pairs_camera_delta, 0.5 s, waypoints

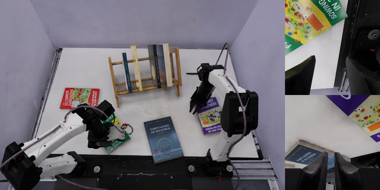R 256 78 971, -8 62 78, 82 49 -30, 13. L -202 210 872, 13 58 80, 4 81 -59, 52. Camera 953, 0 -51 -86

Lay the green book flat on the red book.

R: position x=-69 y=+28 z=-17 rotation rx=-1.0 ry=+2.9 rz=+9.2 grip=+11 | L: position x=-17 y=+9 z=+4 rotation rx=-10.5 ry=-2.0 rz=-25.0 grip=-15
